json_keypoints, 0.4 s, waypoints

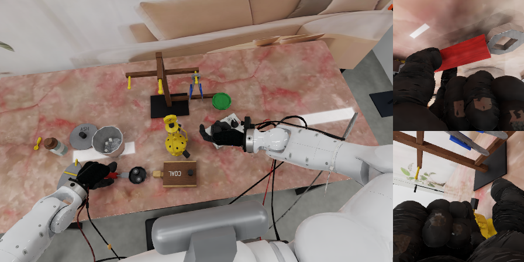R 444 -144 132, 82 23 -52, 20 -97 -12, 44, tips 3 -118 203, 2 -177 202, 8 -122 130, 21 -121 123, 31 -118 111. L 341 252 28, -6 -56 -82, 100 -9 -1, 16, tips -2 126 186, -6 161 189, -1 122 125, 9 123 120, 18 125 100. Camera 78 -32 914, 40 -7 -91, -17 -99 0
{"right": {"points": [345.6, -171.7, 194.5, 438.0, -112.3, 136.3, 451.0, -174.9, 128.6], "thumb": [2.7, -117.8, 202.5], "index": [2.3, -176.8, 201.5], "middle": [8.3, -121.9, 129.6], "ring": [21.2, -120.6, 123.3], "little": [31.4, -118.1, 111.2]}, "left": {"points": [348.0, 319.0, 126.8, 358.9, 249.9, 27.6, 322.6, 253.2, 28.0], "thumb": [-1.6, 125.7, 186.4], "index": [-6.4, 161.2, 188.9], "middle": [-0.9, 121.8, 125.4], "ring": [8.7, 123.0, 119.8], "little": [17.7, 124.9, 100.4]}}

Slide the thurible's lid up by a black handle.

{"right": {"points": [320.1, -180.5, 187.1, 399.1, -111.1, 122.6, 416.7, -163.9, 112.3], "thumb": [6.4, -121.3, 201.1], "index": [4.8, -172.8, 200.1], "little": [31.5, -118.0, 111.4]}, "left": {"points": [353.4, 307.7, 162.8, 359.1, 239.3, 63.8, 339.1, 240.5, 63.9], "thumb": [-2.3, 125.9, 186.5], "ring": [8.8, 123.0, 119.9], "little": [17.7, 124.8, 100.5]}}
